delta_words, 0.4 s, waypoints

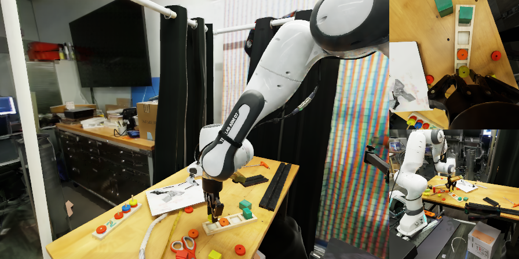R 52 482 607, 0 100 0, 31 0 -95, 35. Camera 539, -1 24 97, 100 3 0

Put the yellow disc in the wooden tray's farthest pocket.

R left 2 down 21 tipaway 0 close 34
